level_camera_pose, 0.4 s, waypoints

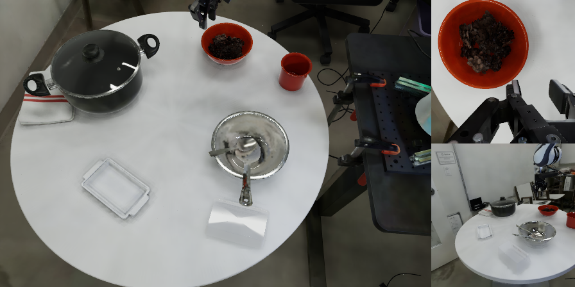R -17 636 714, 0 100 2, -56 2 -83, 40. Camera 814, 1 89 46, 100 -1 0
R496659429500600502444502417040

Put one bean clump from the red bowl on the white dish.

R494661428501600500446501416040
